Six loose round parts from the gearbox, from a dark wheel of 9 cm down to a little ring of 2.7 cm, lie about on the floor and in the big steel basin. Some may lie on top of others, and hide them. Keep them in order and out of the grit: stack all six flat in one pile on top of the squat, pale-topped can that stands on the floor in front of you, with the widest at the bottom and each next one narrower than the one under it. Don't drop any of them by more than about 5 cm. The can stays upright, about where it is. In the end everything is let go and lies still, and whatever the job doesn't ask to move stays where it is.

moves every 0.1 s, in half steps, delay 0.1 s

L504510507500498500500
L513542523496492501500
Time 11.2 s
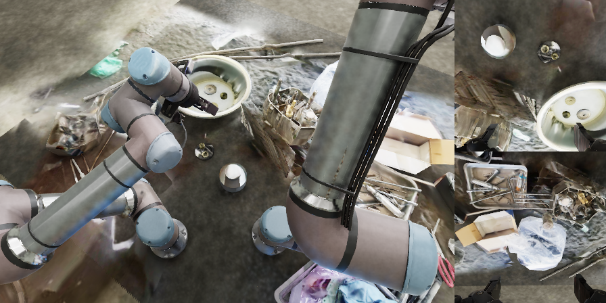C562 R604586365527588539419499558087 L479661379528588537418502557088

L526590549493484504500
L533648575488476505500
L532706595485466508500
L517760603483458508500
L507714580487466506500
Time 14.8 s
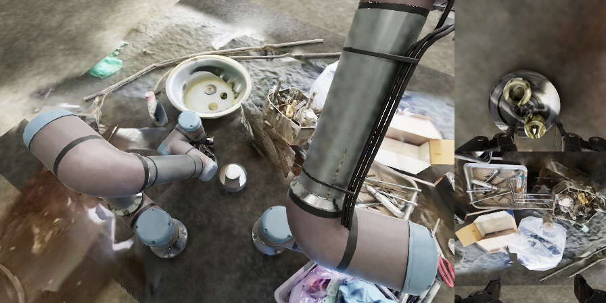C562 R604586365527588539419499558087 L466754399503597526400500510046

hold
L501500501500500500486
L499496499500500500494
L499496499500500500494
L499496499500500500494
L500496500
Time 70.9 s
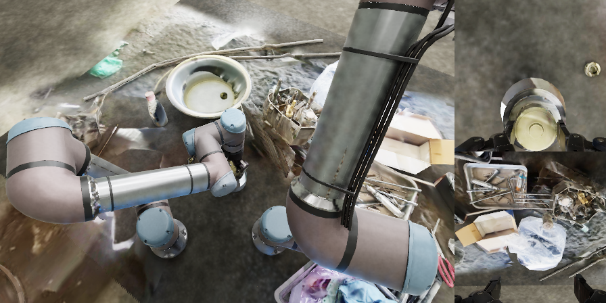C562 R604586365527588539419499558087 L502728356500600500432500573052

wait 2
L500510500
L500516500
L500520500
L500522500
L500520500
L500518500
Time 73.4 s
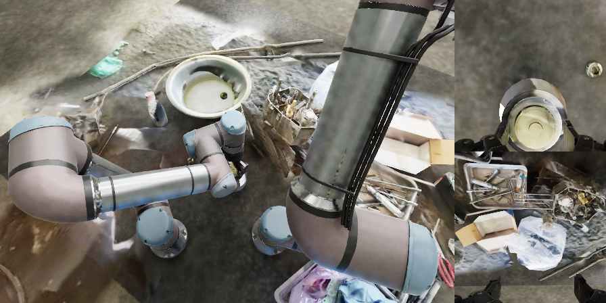C562 R604586365527588539419499558087 L502729357500600500431500572067

L492392599500454500494
L491384621500446500494
L489382634500442500490
L490408606500454500500
L490410611500454500500
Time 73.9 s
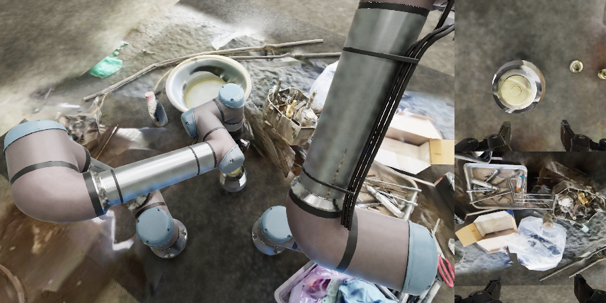C562 R604586365527588539419499558087 L501714371500600500416500555061

L489408616500452500500
L489402628500446500500
L489394640500442500500
L488390648500440500500
L490416614500454500500
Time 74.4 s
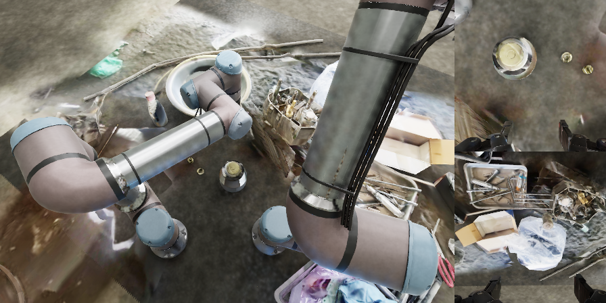C562 R604586365527588539419499558087 L500700389500600500405500531057

L490416617500454500500
L488414618500452500500
L489406631500448500500
L488410627500448500500
L490416617500452500500
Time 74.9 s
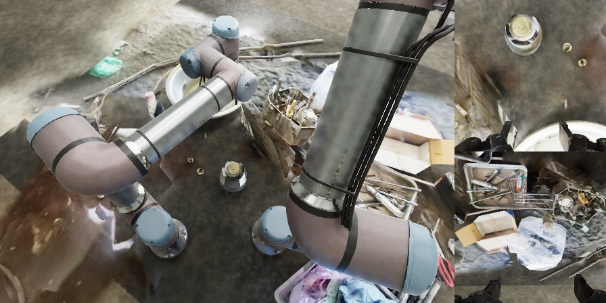C562 R604586365527588539419499558087 L498686407500600500400500505057

L491440586500466500500
L494462556500478500500
L496478531500488500500
L498490515500494500500
L498494507
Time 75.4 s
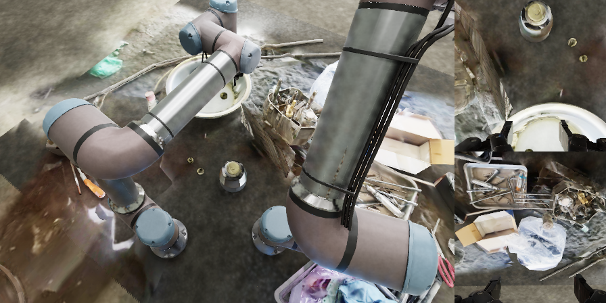C562 R604586365527588539419499558087 L497678419500600500401500489057

L498498504
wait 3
L505512517500494500500
L514546557500480500500
L524602616500458500500
L528668680500434500500
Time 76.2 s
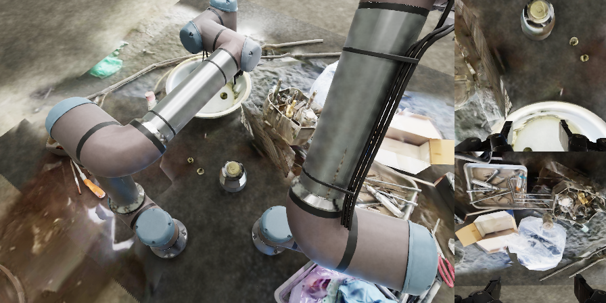C562 R604586365527588539419499558087 L498679422500600500401500485057

L522652658500442500500
L513704693499426499500
L506660643499444499500
L491712672499430499500
L491666630500446500500
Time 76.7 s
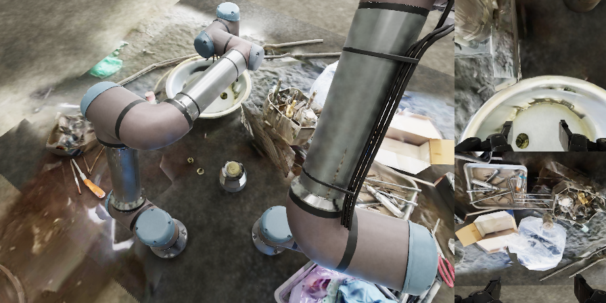C562 R604586365527588539419499558087 L501704447500600500411500454057

L475716652500434500500
L479668614500450500500
L464702624500440500500
L454708617500440500500
L457686598500448500500
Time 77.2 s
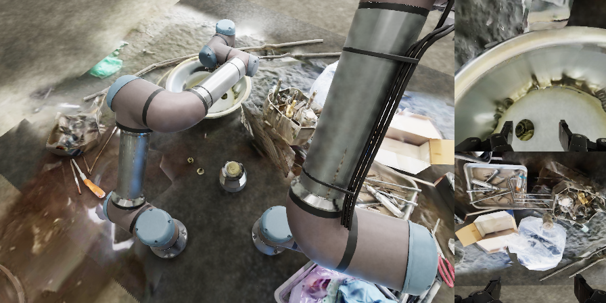C562 R604586365527588539419499558087 L498732467500600500429500429057

L467638571500462500500
L477588543500476500500
L488548522500488500500
L494524511500494500500
L497510506
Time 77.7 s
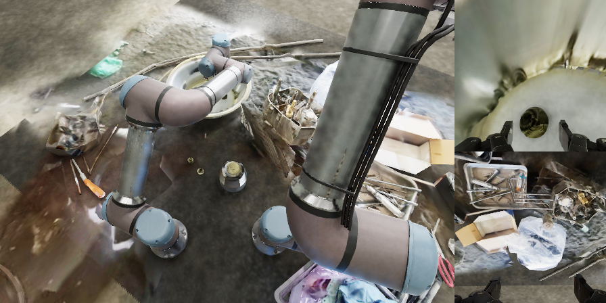C562 R604586365527588539419499558087 L493751477500600500444499417057

L500504503
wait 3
L503510500
L504518496
L504520496
L504522496
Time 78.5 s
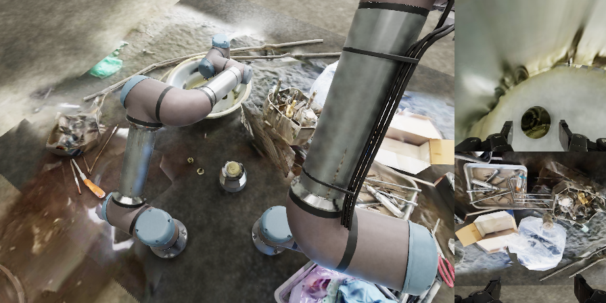C562 R604586365527588539419499558087 L493753478500600500444500417057

L503522494
L502520496
L502520496
L500518497
L500516497
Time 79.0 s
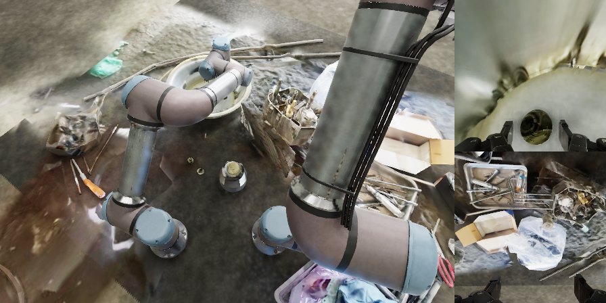C562 R604586365527588539419499558087 L493756478500600500444500417057

L500514497
L500510497500500500477
L500508497500500500477
L500506497500500500477
L500504497
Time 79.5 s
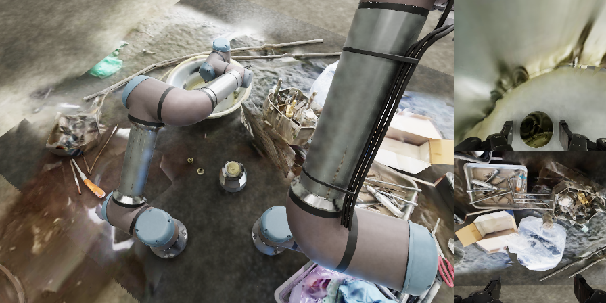C562 R604586365527588539419499558087 L493757478500600500445500417051

L500504497500500500489
L500502497500500500493
L500502497500500500493
L500502497500500500493
hold
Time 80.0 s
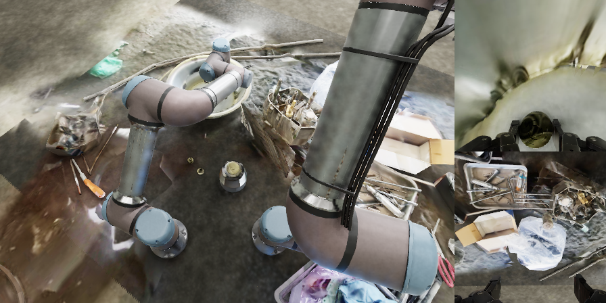C562 R604586365527588539419499558087 L493757478500600500445500417042

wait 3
L500488497
L500474497
L501444486499508501490
L501414475500516500490
L505378455500526500490
L506358435500532500490
L504346415500538500490
L504378429500530500490
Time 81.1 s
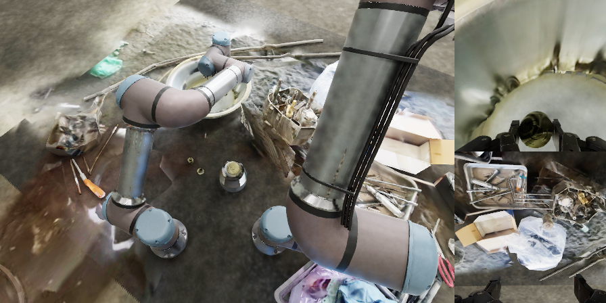C562 R604586365527588539419499558087 L494744473500600500438500422042

L505374422500532500490
L506372417500532500490
L506360405500536500490
L505364407500534500490
L504374412500532500490
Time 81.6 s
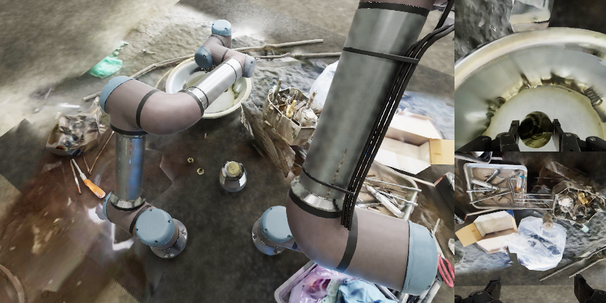C562 R604586365527588539419499558087 L495725461500600500425500434042

L502408436500524500490
L501440456500516500490
L500466476500510500490
L499482487
L499490493
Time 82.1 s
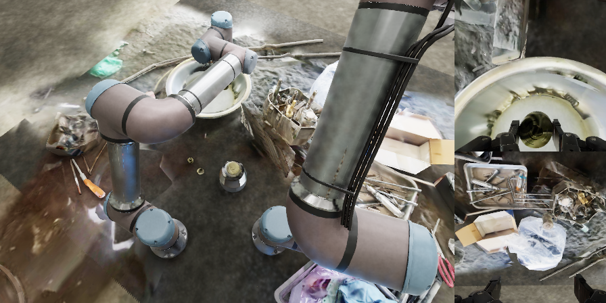C562 R604586365527588539419499558087 L495712452500600500418500443042

L499494496
L499496496
L500496497
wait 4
L506498489500504500490
L522494461500516500490
L545492416500534500490
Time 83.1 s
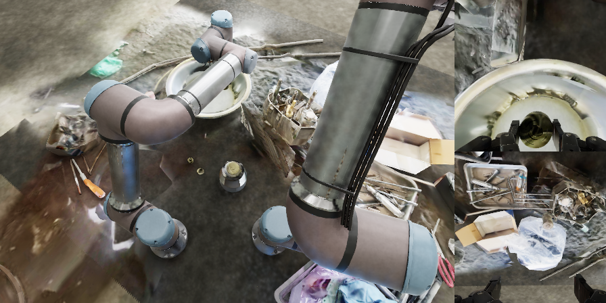C562 R604586365527588539419499558087 L495711451500600500417500444042

L566490362500554500490
L582490307500576500490
L586496258500594500490
L565500301500578500490
L552510275500588500490
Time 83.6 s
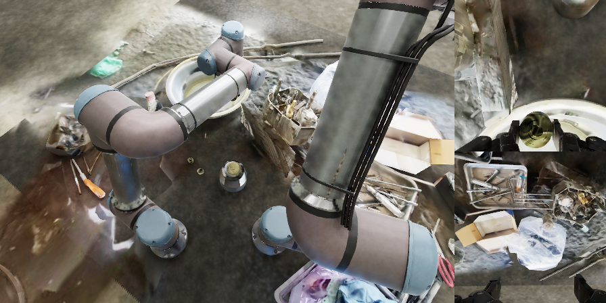C562 R604586365527588539419499558087 L505710429500600500404500471042

L535522255500598500490
L523520301500578500490
L508532280500590500490
L489544273500596500490
L471558262500604500490
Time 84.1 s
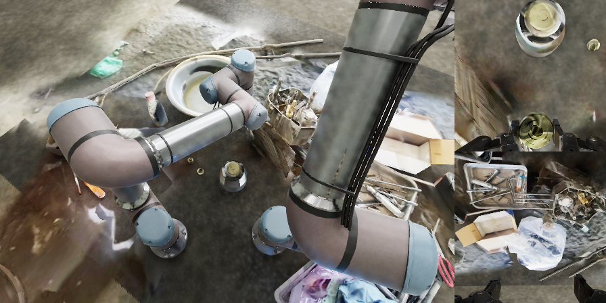C562 R604586365527588539419499558087 L511712396500600500401500516042

L455570266500606500490
L445574291500600500490
L445570329500584500490
L454556377500564500490
L467538422500542500490
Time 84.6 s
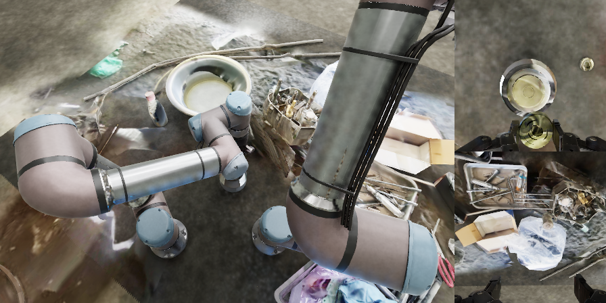C562 R604586365527588539419499558087 L505721364500600500422500563042

L480524456500524500490
L488514478500512500490
L495508491
L499504496
hold
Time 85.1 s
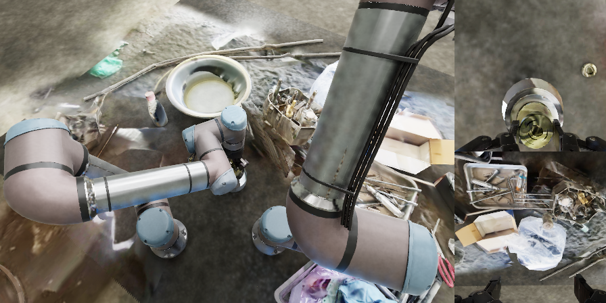C562 R604586365527588539419499558087 L502725356499600500432500573042

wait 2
L500508500
L499514499
L500518500
L500520500
L500518500
L499518501
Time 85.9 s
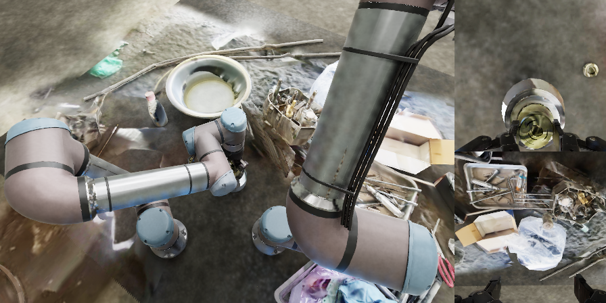C562 R604586365527588539419499558087 L502726356500600500432500573042

L499512501500500500514
L499510501500500500514
L500506500500500500514
L500504500500500500514
L500502500500500500509
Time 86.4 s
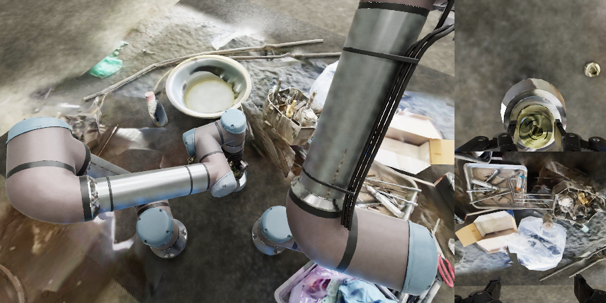C562 R604586365527588539419499558087 L502728356500600500432500573051

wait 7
L499486501
L499472501
L487450504500496500500
L477430507500492500500
L453414513500488500500
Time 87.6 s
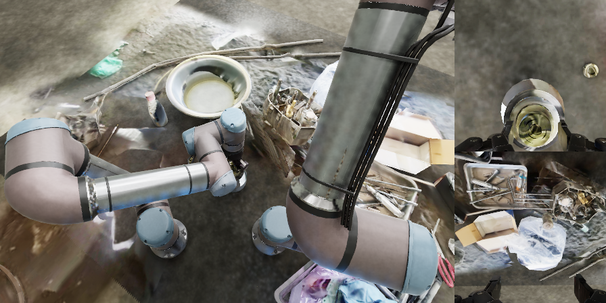C562 R604586365527588539419499558087 L501726356499600500432500573055

L431404519500484500500
L412398525500482500500
L399398529500480500500
L392400530500480500500
L385402531500478500500
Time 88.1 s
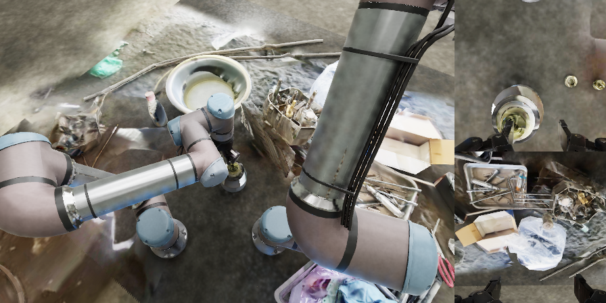C562 R604586365527588539419499558087 L491712359499600500426500567055

L395412527501480499500
L404422525501482499500
L433444518500488497500
L457464512499492499500
L476478506
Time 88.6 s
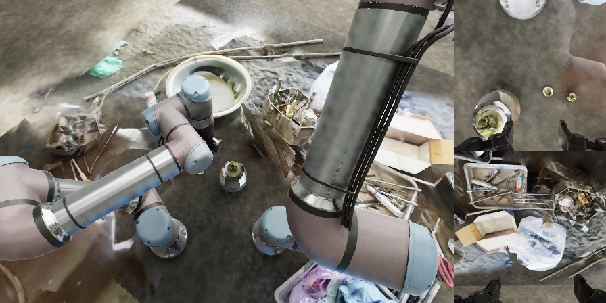C562 R604586365527588539419499558087 L477700363499600500420500560055

L489488502
L496492501
L497496500
hold
hold
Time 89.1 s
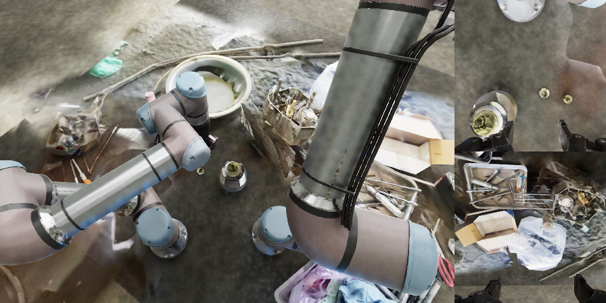C562 R604586365527588539419499558087 L474699364500600499419500559055

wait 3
L503506503
L505532509
L509572519500498500500
L509620527
L504662531501494501500
L491694529501494501500
L476714521501492501500
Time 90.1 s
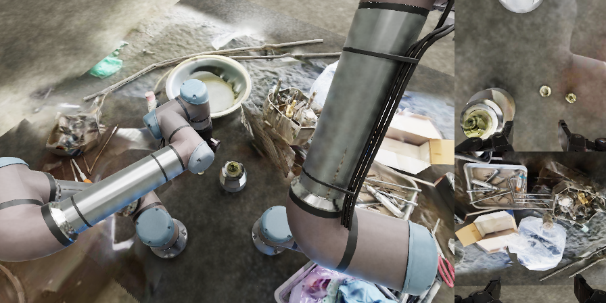C562 R604586365527588539419499558087 L476711367500600499418500558055

L460718512500492500500
L448710499500492500500
L438688488500494500500
L440656481
L450616480
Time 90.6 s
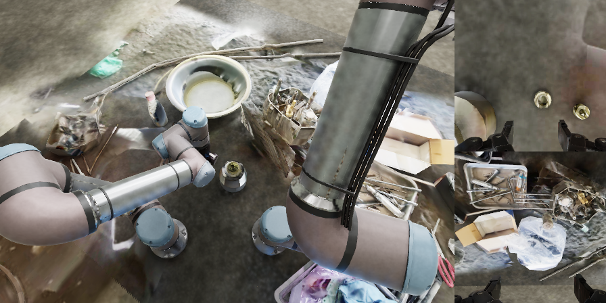C562 R604586365527588539419499558087 L470741368500600500416500555055

L465576486
L478544490
L488524495
L494512497
L496506498
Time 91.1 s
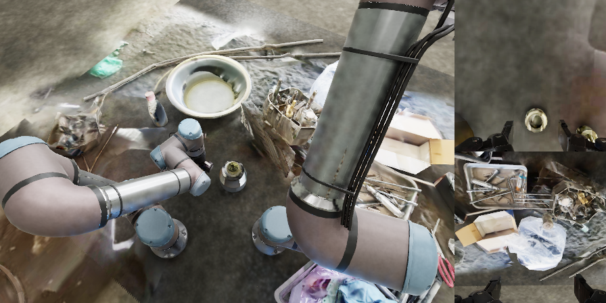C562 R604586365527588539419499558087 L465753366500600500416500554055

L499504499
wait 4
L497514500
L497526500
L497526500
L497524500
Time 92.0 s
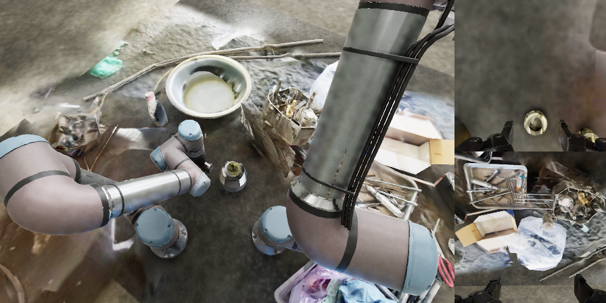C562 R604586365527588539419499558087 L465755366500600500416500554055

L499518501
L500516500
L500514500
L500514500
L500512500
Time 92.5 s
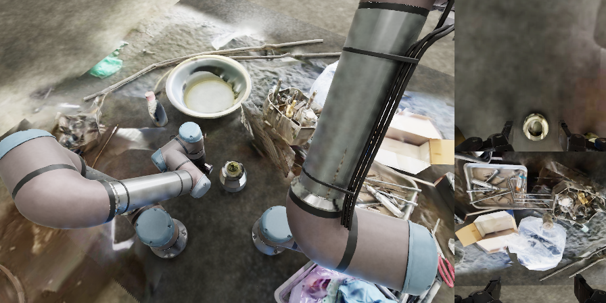C562 R604586365527588539419499558087 L465758366500600500416500554055

L500512500
L500510500
L499506501500498500471
L499504501500498500471
L499502501500498500471
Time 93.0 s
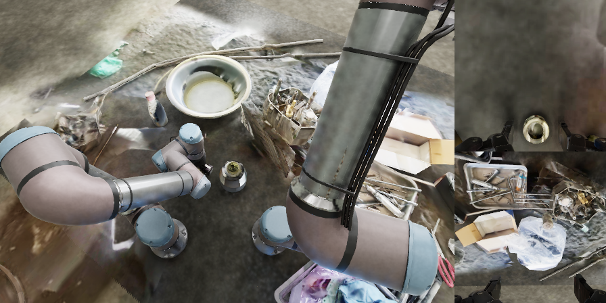C562 R604586365527588539419499558087 L465759366500600500416500554055

hold
L500500500500500500483
L500500500500500500494
L500500500500500500494
L500500500500500500494
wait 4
L500486500
L500472500
L500444500
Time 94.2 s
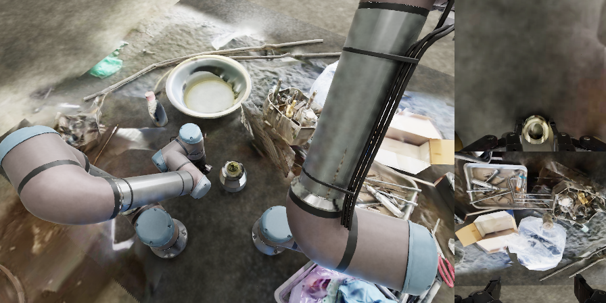C562 R604586365527588539419499558087 L465759366500600499415500553032

L501418501
L501390501
L501366501
L501350501
L500340500
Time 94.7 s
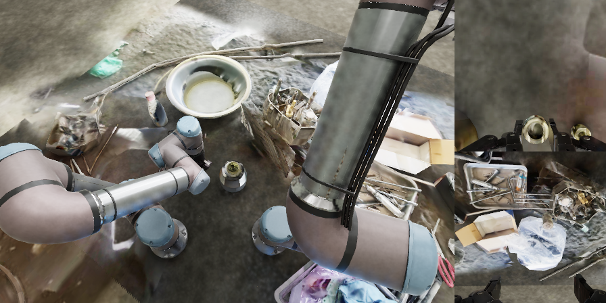C562 R604586365527588539419499558087 L465747366500600499415500553032

L500334500
L499332499
L499348499
L499364499
L499402499
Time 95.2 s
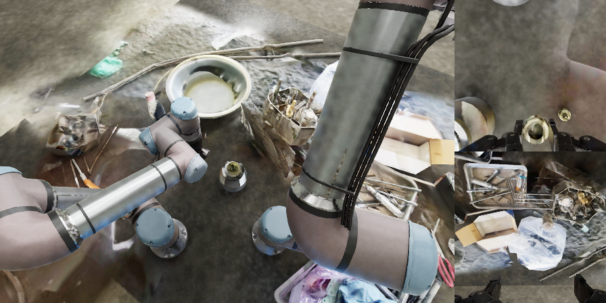C562 R604586365527588539419499558087 L465723366500600499415500553032

L499436499
L500464500
L500480500
L500490500
L500494500
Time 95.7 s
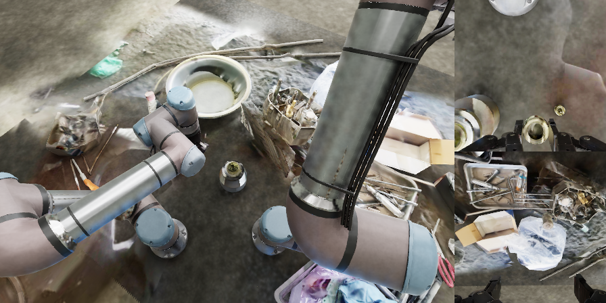C562 R604586365527588539419499558087 L465714366500600499415500553032

L500496500
L501496501
L501496501
L501496501
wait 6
L523506498500508500490
L577516493500526500490
L648532476500550500490
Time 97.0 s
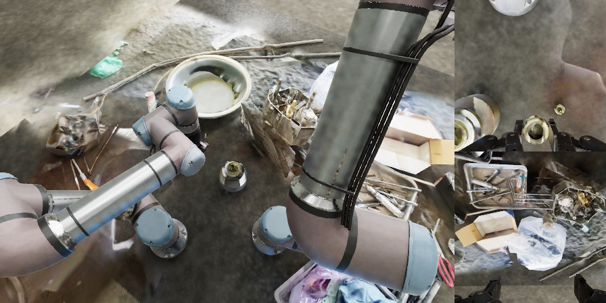C562 R604586365527588539419499558087 L466713366500600500416500554032

L709546451500570500490
L734554428500578500490
L687544436500562500490
L649538438500550500490
L593524457500532500490
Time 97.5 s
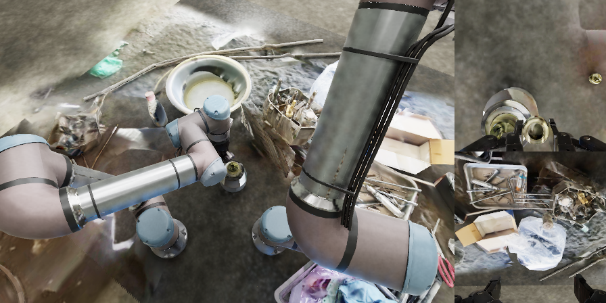C562 R604586365527588539419499558087 L492719360500600499437500577032

L555516472501520499490
L529508484501510499490
L515504492
L507504496
L503504497
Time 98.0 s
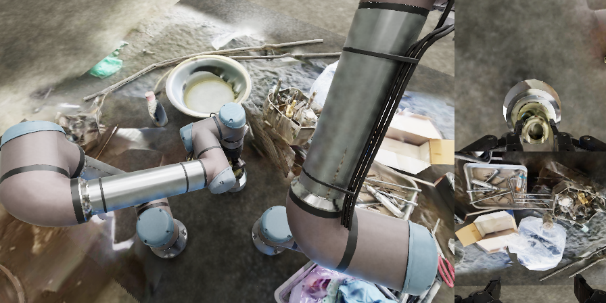C562 R604586365527588539419499558087 L501721356500600500445500584032

hold
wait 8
L499506501
L499512501
L499516501
L499518501
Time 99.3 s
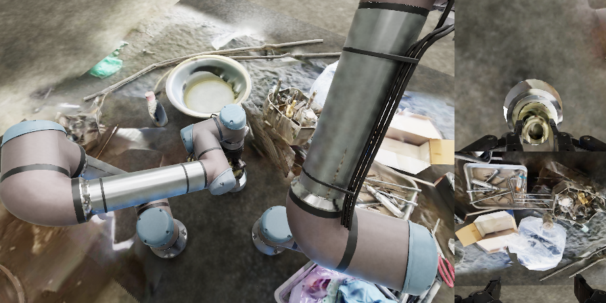C562 R604586365527588539419499558087 L502722356500600500445500584032

L500518500
L500516500
L500512500500500500515
L500508500500500500515
L500504500500500500515
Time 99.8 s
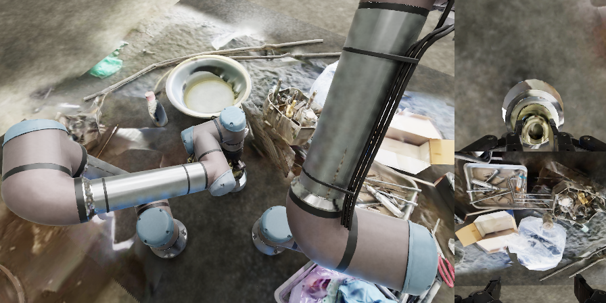C562 R604586365527588539419499558087 L502725356500600500445500584032

L500502500500500500515
L500500500500500500510
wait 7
L501484501
L501470501
L496442504500498500500
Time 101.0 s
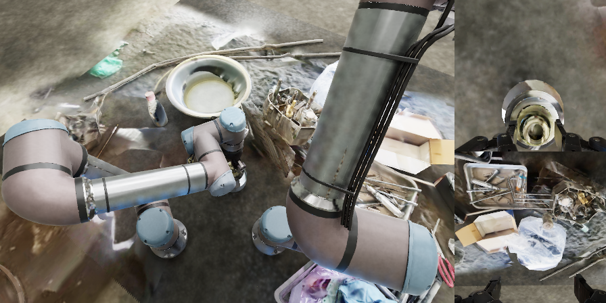C562 R604586365527588539419499558087 L501725356500600500445500584047

L490418507500494500500
L478408512500492500500
L471404516500490500500
L474426513500492500500
L480450510500494500500
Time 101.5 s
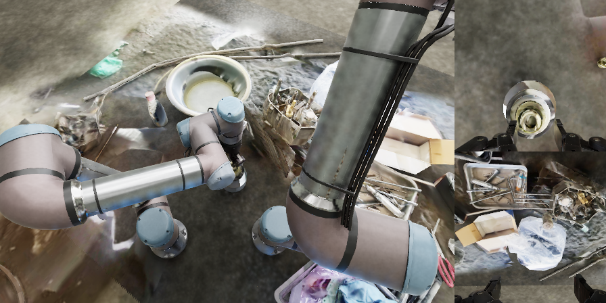C562 R604586365527588539419499558087 L500714357500600500443500582047

L487472506
L493486504
L497494503
hold
hold
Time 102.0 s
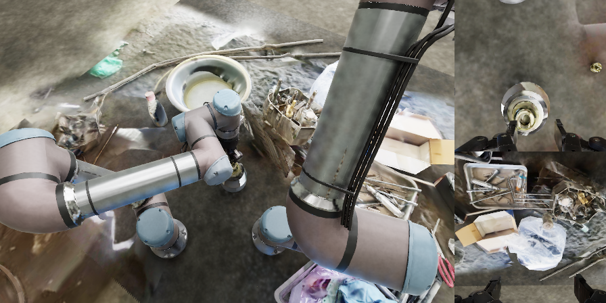C562 R604586365527588539419499558087 L498709358500600500442500581047

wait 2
L494512511500496500500
L474548540500484500500
L437596576500466500500
L387650610500448500500
L335690628500432500500
L355660602500444500500
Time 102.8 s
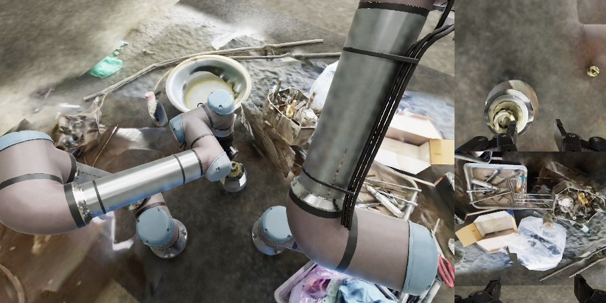C562 R604586365527588539419499558087 L491718366500600500432500574047

L323670587500438500500
L307664564500438500500
L344628542499450501500
L343618526499452501500
L375592511499464501500
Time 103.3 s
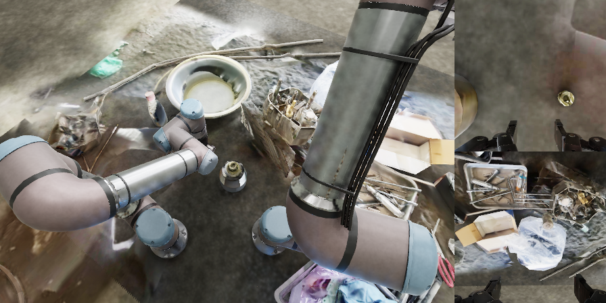C562 R604586365527588539419499558087 L466743379500600500413500549047

L409564504500474500500
L443542500500484500500
L469524498500492500500
L485514498
L493508498
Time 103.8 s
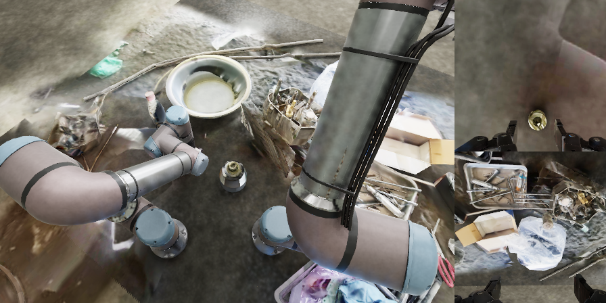C562 R604586365527588539419499558087 L453752381500600500407500537047

L496504498
L497504497
L497502497
L497502497
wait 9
L501512501
L500524503
L500524503
